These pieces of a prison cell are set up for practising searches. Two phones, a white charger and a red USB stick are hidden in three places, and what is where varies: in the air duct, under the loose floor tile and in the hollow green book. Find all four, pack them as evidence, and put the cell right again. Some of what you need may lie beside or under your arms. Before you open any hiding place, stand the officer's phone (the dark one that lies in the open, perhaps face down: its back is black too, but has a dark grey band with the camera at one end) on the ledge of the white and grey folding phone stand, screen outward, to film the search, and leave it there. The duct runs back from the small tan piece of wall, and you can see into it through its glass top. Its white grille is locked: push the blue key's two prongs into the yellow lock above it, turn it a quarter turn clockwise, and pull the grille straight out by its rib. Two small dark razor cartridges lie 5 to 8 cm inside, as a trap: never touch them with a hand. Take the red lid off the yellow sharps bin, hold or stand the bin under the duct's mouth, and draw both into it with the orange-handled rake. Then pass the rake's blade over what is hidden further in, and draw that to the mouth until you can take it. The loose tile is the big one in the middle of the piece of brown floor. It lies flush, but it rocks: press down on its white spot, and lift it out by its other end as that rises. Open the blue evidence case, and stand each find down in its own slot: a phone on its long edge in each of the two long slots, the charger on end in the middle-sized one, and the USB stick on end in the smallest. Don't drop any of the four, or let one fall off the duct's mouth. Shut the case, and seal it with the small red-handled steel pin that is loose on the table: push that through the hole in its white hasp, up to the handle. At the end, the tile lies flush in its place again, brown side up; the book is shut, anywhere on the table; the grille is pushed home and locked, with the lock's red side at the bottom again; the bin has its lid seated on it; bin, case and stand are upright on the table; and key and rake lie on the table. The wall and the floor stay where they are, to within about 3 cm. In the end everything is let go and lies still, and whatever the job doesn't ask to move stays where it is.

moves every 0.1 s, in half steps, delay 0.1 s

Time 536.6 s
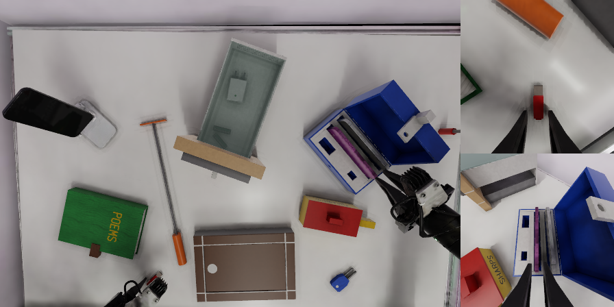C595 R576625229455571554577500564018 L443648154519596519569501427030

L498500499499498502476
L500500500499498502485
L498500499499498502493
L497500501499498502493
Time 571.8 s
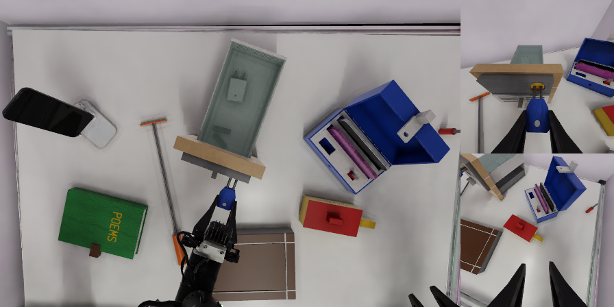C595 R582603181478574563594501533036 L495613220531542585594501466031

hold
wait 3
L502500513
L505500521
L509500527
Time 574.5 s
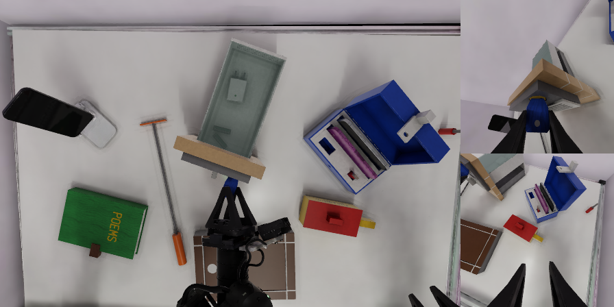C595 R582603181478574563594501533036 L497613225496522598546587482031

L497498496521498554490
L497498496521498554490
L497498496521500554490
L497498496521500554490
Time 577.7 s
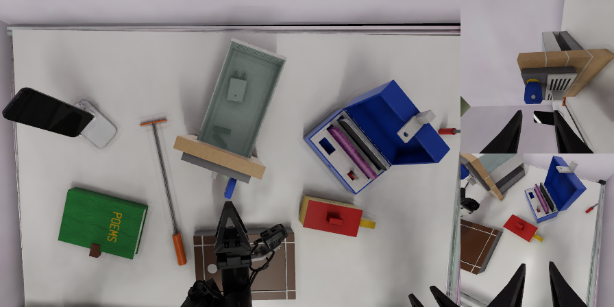C595 R582603181478574563594501533036 L496615211492502600502600498046

L476508451479500424495
L473524466477500427495
L472538476473502430495
L477542484472506432500
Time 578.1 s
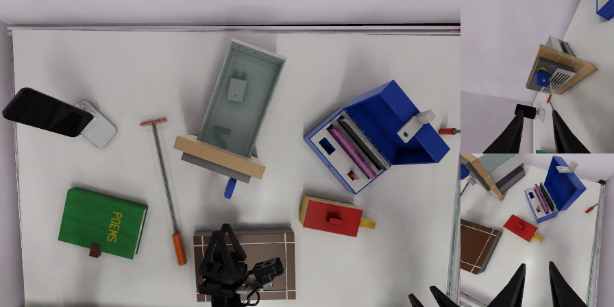C595 R582603181478574563594501533036 L491612205495513599539592490041

L480538492473506430500
L481530497474506428500
L478528507473506425500
L480528512473506425500
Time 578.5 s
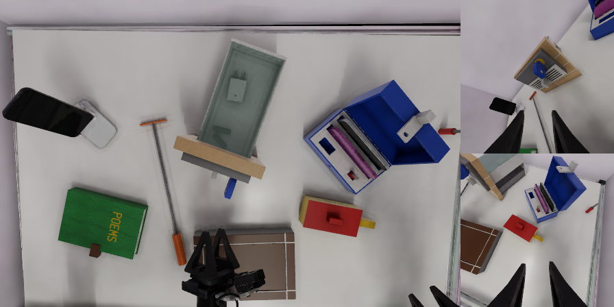C595 R582603181478574563594501533036 L487614204503524597566572480040

L487526520473508425495
L493526526476510424494
L501530537478510425495
L507528547478510425500
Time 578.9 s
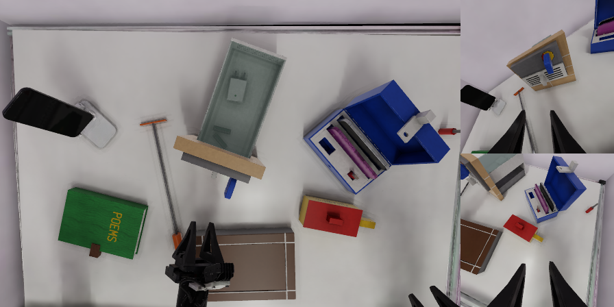C595 R582603181478574563594501533036 L481618208513533593586544473035

L520522553483510428500
L528522555485510434500
L535532554489512447500
L540544557489512460500
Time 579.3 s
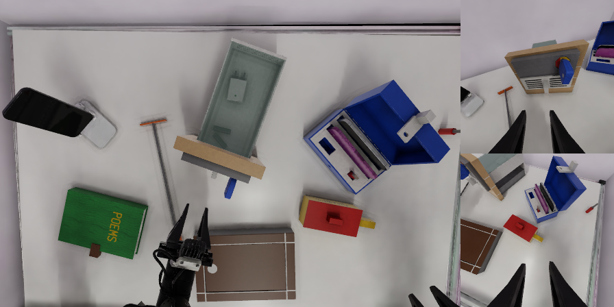C595 R582603181478574563594501533036 L480619216524534591595513470034

L543540552493510474500
L545522548499508481500
L540506532505508487500
L532504521505506491500
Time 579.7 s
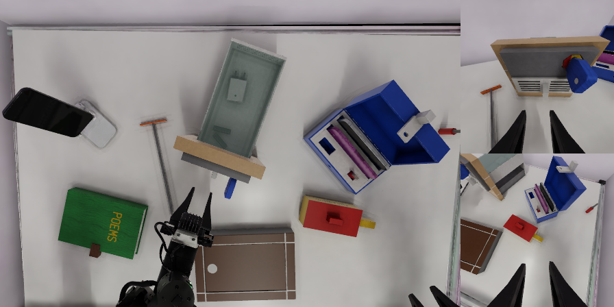C595 R582603181478574563594501533036 L483624222529536589595503468034

L524508515505506496500
L519512515504504497500
L519512515
L518512514
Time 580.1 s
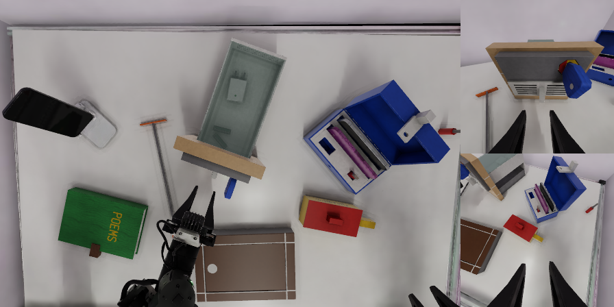C595 R582603181478574563594501533036 L484623222530535589594502467034

L514510512
L508506506
L504496505
L503492504
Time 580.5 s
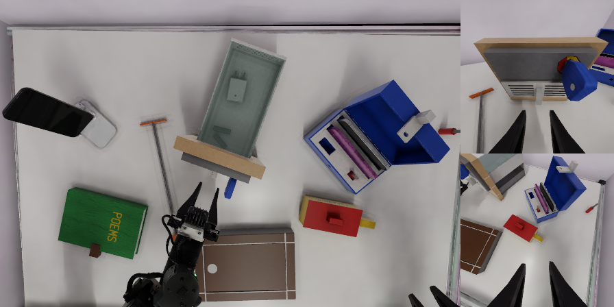C595 R582603181478574563594501533036 L486625224532534588594501466034

L502496501
hold
L498504499
L498504499
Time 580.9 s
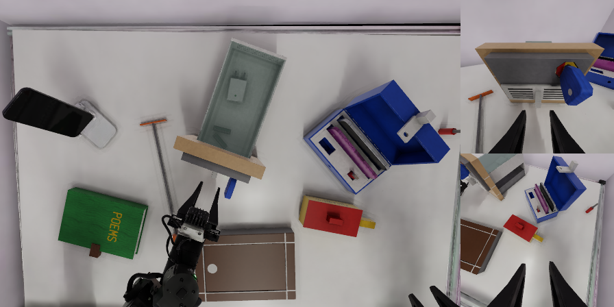C595 R582603181478574563594501533036 L486624224532533589594501466034

L498504499
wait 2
L498504499
L498504499
hold
L503508511
L508512520
L508514524
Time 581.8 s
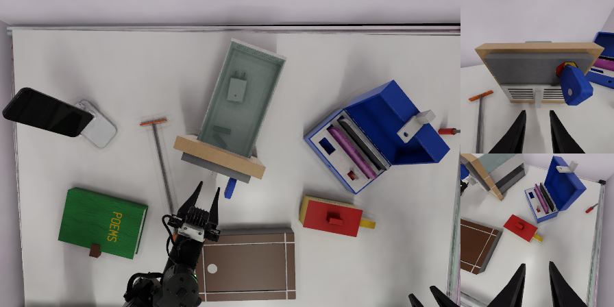C595 R582603181478574563594501533036 L486625225532533589594501466034

L509516523
L507512517
L510508516
L510508516
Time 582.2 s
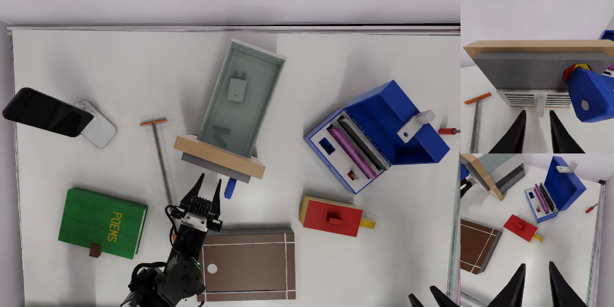C595 R582603181478574563594501533036 L487626229531533589594501467034

L510510516
L508512515
L506510510
L503508506
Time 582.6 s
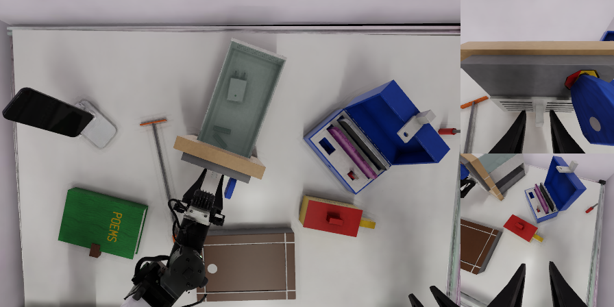C595 R582603181478574563594501533036 L488627231531533589594501467034

L502506501
L502506501
L501508498
L501508498
L501508498
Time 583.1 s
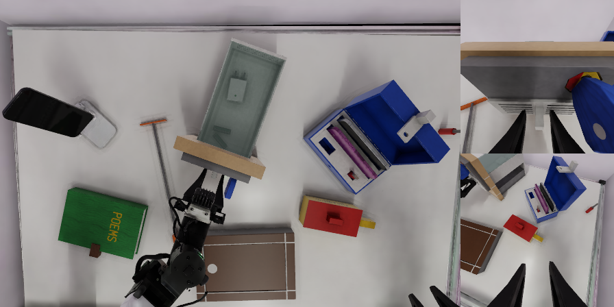C595 R582603181478574563594501533036 L488627231531533589594501467034

L500506500
hold
hold
hold
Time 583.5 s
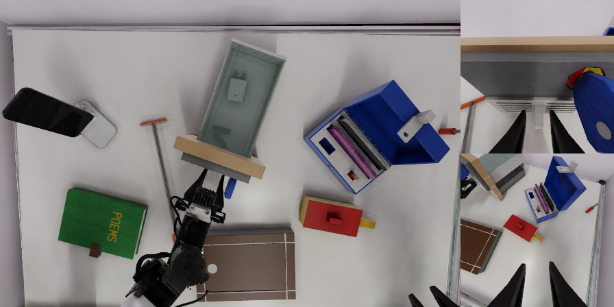C595 R582603181478574563594501533036 L488628231531534589594502466034

hold
L500498500498500499466
L500498500498500499466
L500498500498500499481
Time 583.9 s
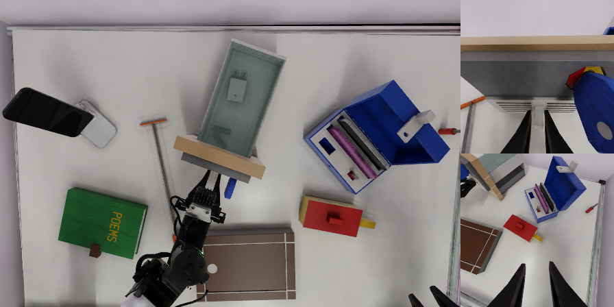C595 R582603181478574563594501533036 L489628231532534588594501465009

L497498501500498500491
L498498499500498500491
L498498499500498500491
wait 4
R476494517 L494498490
R450488535496500498500 L491498477
R412476565495500497500 L486500466
R387460592496502500500 L479500458
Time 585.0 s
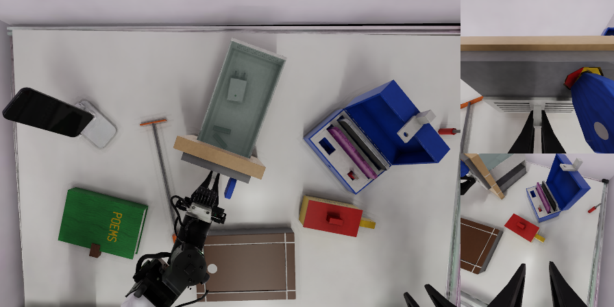C595 R577603183477578559593500536036 L489628231532534588594501466009

R377450607499506502500 L466500444
R376446609501508503500 L458498433
R378440604504510502500 L410494456496498503491
R379444597500508500500 L377482486495500502491
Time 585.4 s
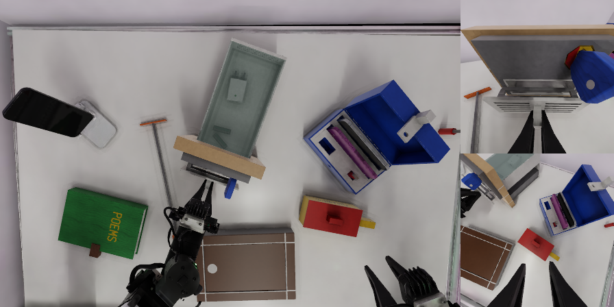C595 R556598200477580555592501538036 L482633222530539587594503467010

R396460579495508497500 L356454517497502496491
R411470567491506495500 L343438542499502493491
R432478548491506495500 L360448553495508497491
R445482537491506495500 L380468557486516502491
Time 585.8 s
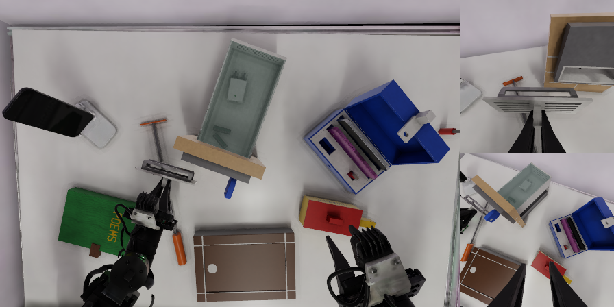C595 R538592214477581554593501537036 L454628229523543588597502474010

R460488520491504495500 L425492583476520508491
R471492512493504496500 L459498614471522508491
R487496500494502495500 L515504636474522507491
R497498494496502495500 L547540635469522508491
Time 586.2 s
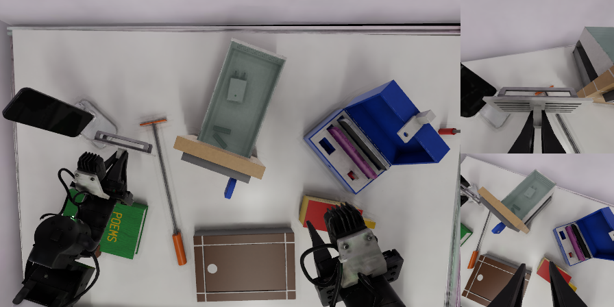C595 R533591219478582552593502537036 L440622250521550584597502474010

R499498493 L567574614466518509491
R499496493 L573580606467516508491
R498494495 L567568591474512507491
R496494495 L567552584480512503491
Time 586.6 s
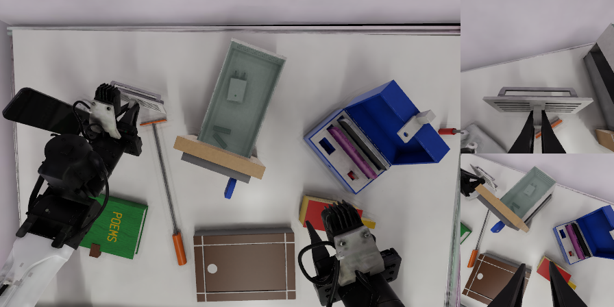C595 R533591218479583551593501537036 L447631272522562575596502470010

R496494498 L556558545486510502491
R496498498 L542570515490510502491
L531572489491510500491
L528558490496508500491
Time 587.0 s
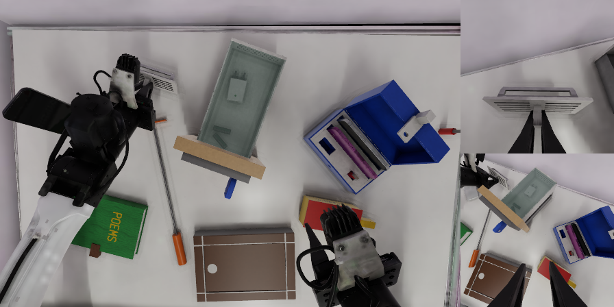C595 R532590218479583552593501536036 L451639278521567571595502469010

L528532494501508498491
L527516496504508497491
L528506499505508496491
L528506499505508496491
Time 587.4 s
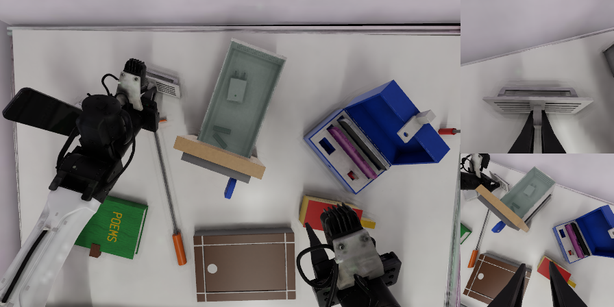C595 R533591218480583552593500536036 L451643278521569570595502469010

L528506499505508496491
L528506499505508496491
L526506498505508496491
L522508498504508497491
L510508498
L502504501
